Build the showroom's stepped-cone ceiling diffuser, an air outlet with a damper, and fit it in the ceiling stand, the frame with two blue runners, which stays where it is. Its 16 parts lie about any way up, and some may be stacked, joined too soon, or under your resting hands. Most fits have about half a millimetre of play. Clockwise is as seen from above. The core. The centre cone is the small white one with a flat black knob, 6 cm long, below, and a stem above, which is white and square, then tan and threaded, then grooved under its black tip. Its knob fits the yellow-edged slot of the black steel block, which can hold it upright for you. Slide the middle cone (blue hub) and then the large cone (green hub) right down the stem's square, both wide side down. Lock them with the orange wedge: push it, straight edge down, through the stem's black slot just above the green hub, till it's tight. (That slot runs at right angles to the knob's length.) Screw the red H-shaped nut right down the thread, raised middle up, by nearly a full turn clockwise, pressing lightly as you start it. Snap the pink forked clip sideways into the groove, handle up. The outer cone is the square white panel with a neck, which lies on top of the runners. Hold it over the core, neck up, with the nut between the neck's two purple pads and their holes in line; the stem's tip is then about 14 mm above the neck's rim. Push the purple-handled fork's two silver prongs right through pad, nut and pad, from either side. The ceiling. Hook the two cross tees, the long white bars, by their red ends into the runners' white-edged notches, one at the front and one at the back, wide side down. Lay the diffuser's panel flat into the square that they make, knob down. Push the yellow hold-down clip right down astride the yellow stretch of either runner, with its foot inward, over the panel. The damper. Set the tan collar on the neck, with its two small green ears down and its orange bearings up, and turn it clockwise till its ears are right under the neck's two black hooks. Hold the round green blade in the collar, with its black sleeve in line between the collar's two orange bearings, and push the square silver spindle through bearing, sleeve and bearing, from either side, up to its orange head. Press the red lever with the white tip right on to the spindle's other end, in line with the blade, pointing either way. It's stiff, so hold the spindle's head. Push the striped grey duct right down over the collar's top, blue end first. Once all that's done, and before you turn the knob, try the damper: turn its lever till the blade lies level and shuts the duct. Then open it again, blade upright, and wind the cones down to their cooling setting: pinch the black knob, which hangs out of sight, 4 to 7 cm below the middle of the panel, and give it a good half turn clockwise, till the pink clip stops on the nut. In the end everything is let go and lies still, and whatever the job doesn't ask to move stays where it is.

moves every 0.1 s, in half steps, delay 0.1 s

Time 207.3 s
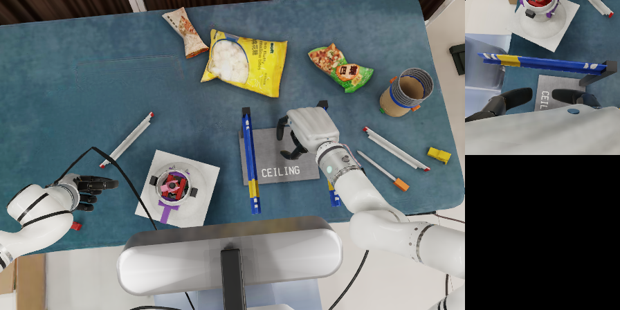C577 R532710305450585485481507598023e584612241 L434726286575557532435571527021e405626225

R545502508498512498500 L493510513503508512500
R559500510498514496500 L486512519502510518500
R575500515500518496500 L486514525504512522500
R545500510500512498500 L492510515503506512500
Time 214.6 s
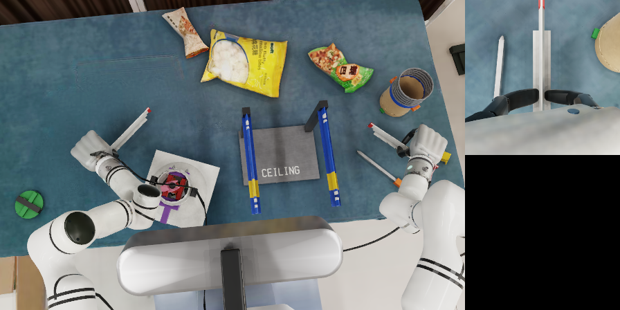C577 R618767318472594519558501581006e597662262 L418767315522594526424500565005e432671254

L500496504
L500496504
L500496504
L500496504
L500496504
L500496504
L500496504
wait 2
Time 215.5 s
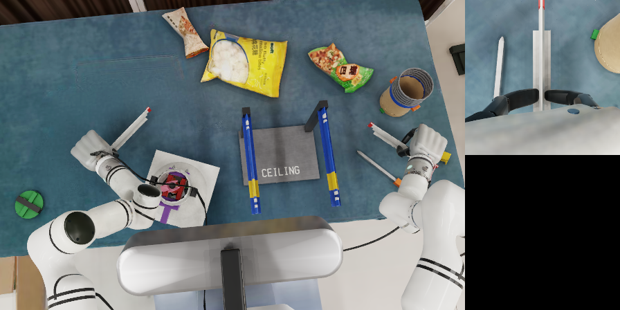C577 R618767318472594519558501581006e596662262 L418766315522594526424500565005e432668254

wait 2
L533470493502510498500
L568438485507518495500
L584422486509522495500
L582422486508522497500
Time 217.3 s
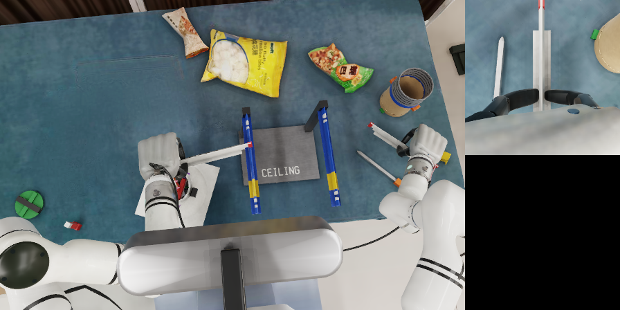C577 R618767318472594519558501581006e596662262 L479713293542591500481508598005e437626245

L578458459492522499500
L571476469496514498500
L566488466496512502500
L542494478498508502500
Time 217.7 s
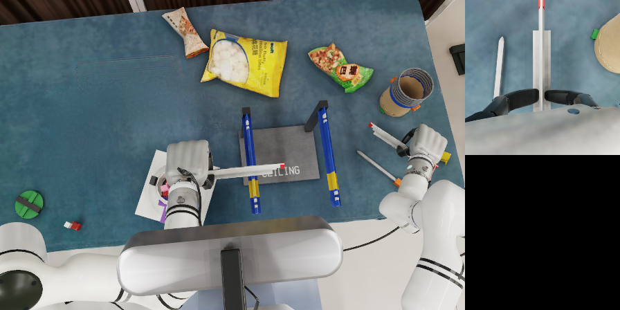C577 R618767318472594519558501581006e596662262 L494707286541591491494512599005e442620242

L544506480502504502500
L554518477504500504500
L569524471504504504500
L542518480
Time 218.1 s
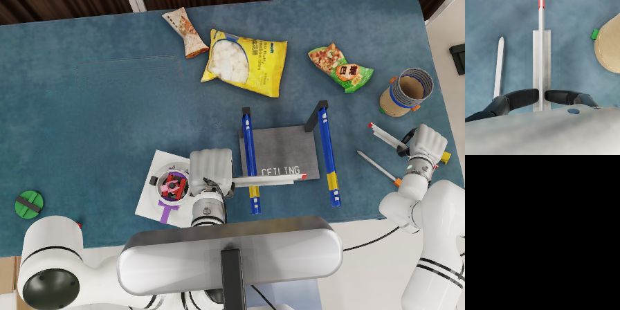C577 R618767318472594519558501581006e596662262 L505708282540591493495510599005e454621243

L538524484504500504500
L548532485508494505500
L558540478508498505500
L538530484504500504500e560536500
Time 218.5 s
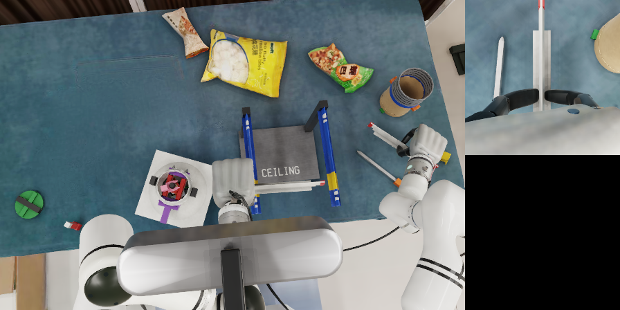C577 R618767318472594519558501581006e596662262 L515713279539592498493505600005e468626244

L529524487504498504500
L531522491506496503500
L531524487
L521520490502500504500
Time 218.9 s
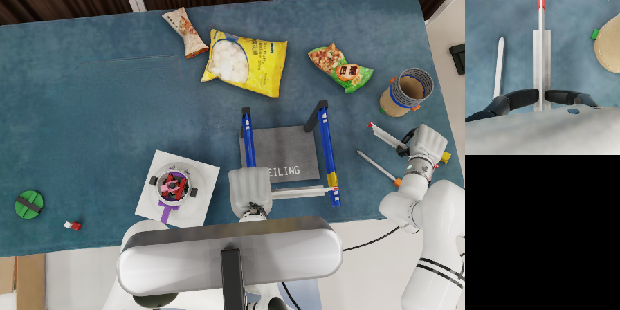C577 R618767318472594519558501581005e596662262 L522717277537593501492502600005e479632242

L517514494504498502500
L513512495
L509512495
L508510497502498502500
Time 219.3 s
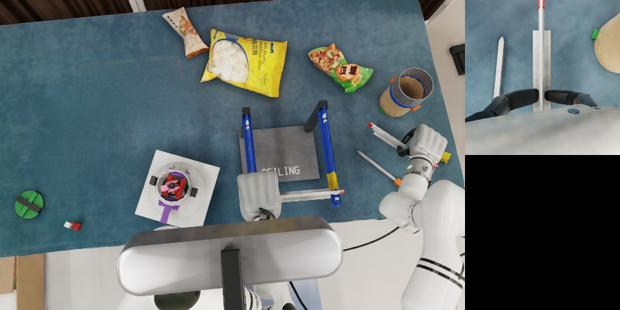C577 R618767318472594519558501581005e596662262 L525719276536593503491500600005e484635240

L510510497
L511512495
L506510497
L500506498
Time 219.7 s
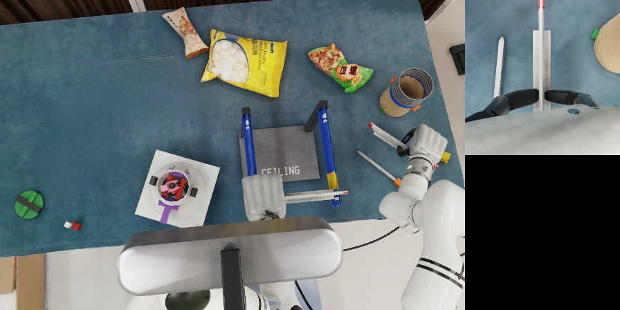C577 R618767318472594519558501581005e596662262 L527720275536593504490499600005e486636239

hold
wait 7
L500506500
L500512500502500502500
L502508500
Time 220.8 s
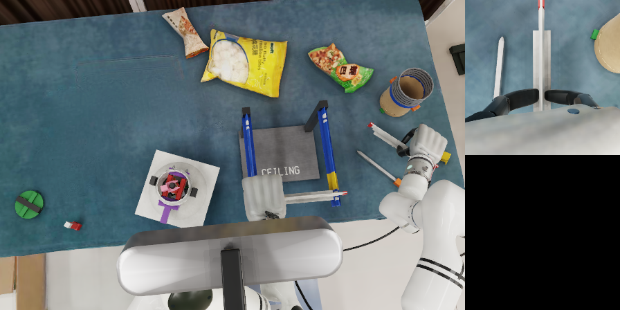C577 R618767318472594519558501581005e596662262 L526722275535594504490499599005e487637239

L502508500
L502510502
L502510500
L502510500
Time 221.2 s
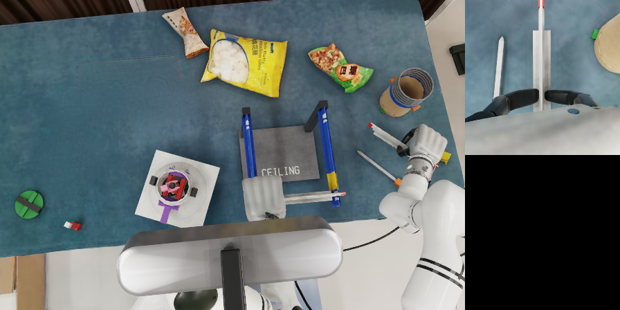C577 R618767318472594519558501581005e596662262 L526724275534594505490498599005e488639239

L502512500
L502510500
L502510500
L502512502
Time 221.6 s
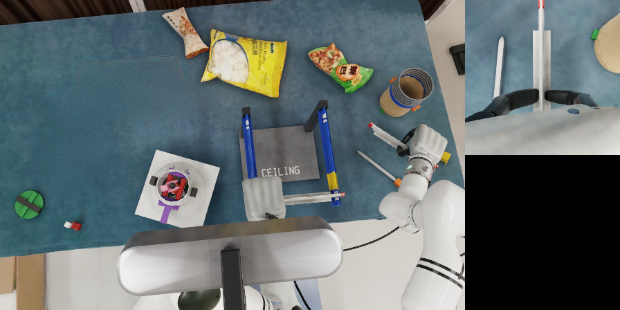C577 R618767318472594519558501581005e596662262 L526726275534594505490498599005e489641239

L500512500
L500512500
L502512500
L502510502
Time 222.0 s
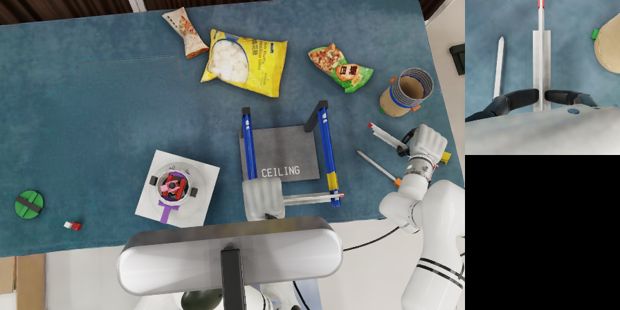C577 R618767318472594519558501581005e596662262 L526728275534594505490498600005e490642239

L500508502
L500508502
L500506502
hold
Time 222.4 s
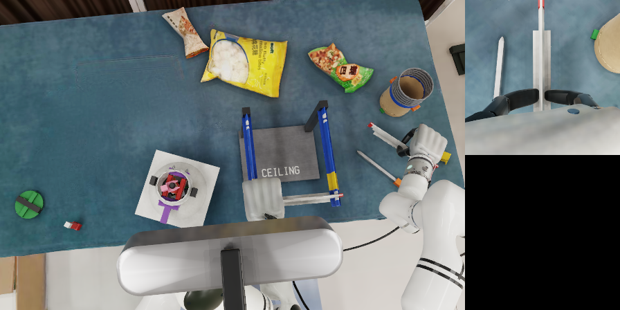C577 R618767318472594519558501581005e596662262 L526730275534594505490498600005e490643239

hold
hold
L502500502500498500514
L502500502500498500507
hold
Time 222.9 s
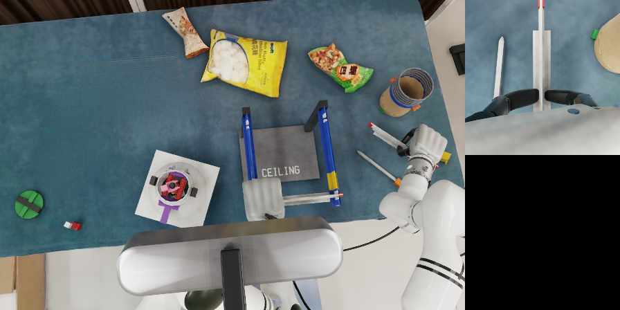C577 R618767318472594519558501581005e596662262 L526730275534594505489499599006e490643239

hold
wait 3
L498496500500500500517
L498492500500500500517
L498494500500500500510
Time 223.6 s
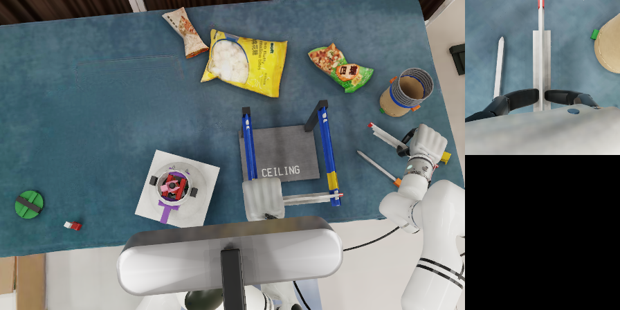C577 R618767318472594519558501581005e596662262 L526729275534594505490498599014e490643239

hold
hold
hold
R482460502500496500500 L488470499
R464420502500492500500 L474442497
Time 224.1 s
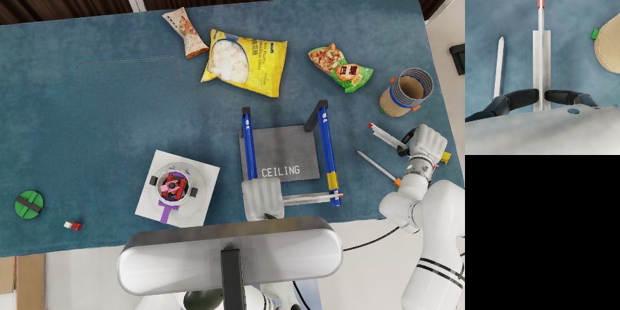C577 R617765317471594518557502582005e596658261 L525728274534594504490499599015e488641240

R465410511502492500500 L453442505
R469428507502494500500 L439462508500498498500
R472438501500494500500 L431472509500496498500
R482460502 L455480508
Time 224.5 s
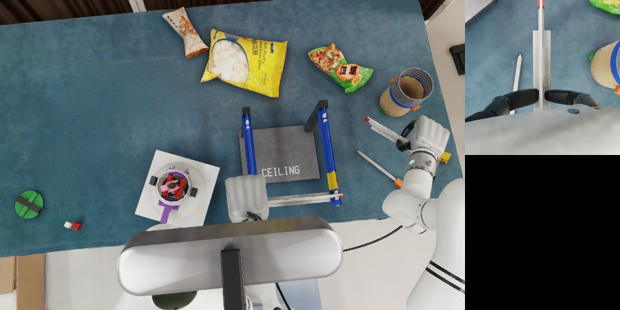C577 R610749318471594517553501585005e595645259 L514719275535594505489499599015e480633242

R481458504502496500500 L455482508
R474452497500494502500 L441480506500498498500
R472438503500492502500 L429476511500496498500e438482518
R480458504 L451482509e456492514
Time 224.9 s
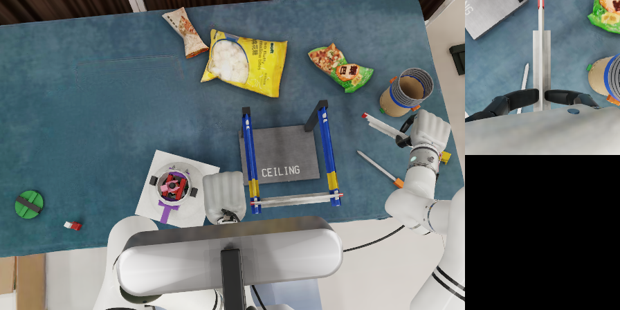C577 R606739319470594516549501587005e594635256 L503715276535593505487499599015e471629245

R480458502500496500500 L454484514502496498500
R474448497500494500500 L446482519
R469434505502494500500 L433480526500496498500
R482460502 L458488518
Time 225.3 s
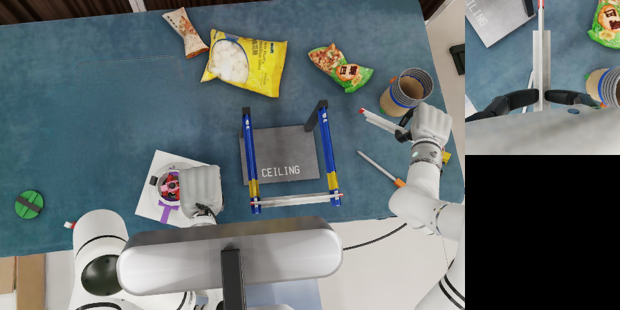C577 R601728319470594515546500589005e593626251 L492712280536593506486499599015e459627246

R476466502500494502500 L463492529500496498500
R466460497498492502500 L458494542
R457446504500490502500 L445490553500494498500
R472464501500494502500 L464494535
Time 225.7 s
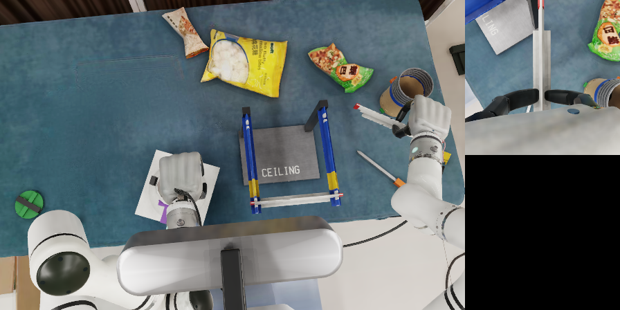C577 R595719320469594513541501591005e591620245 L483711287537593507484499599015e447624246

R466472503500492502500 L459496530
R452472499498488500500 L449500533500498498500
R439466504500486500500 L434498540
R458478502500492502500 L457498526
